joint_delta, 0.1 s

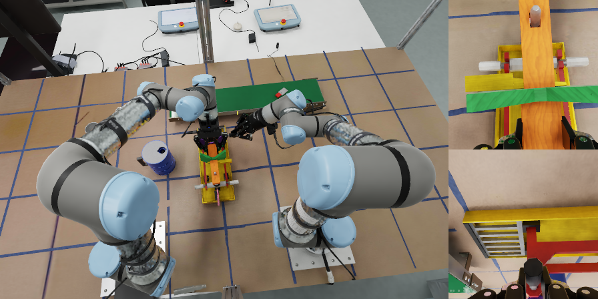R joints 83 -83 128 -132 -44 84, 449 -92 125, 1 72 -69, -100 1 0, 18. L joints -115 -110 -95 -92 79 158, 355 12 147, -51 0 -86, 0 100 0, 39. Camera -36 -11 1019, 42 -3 -91, -11 -99 -2

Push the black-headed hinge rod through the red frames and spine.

R513507498485504516483 L500500500502498500461
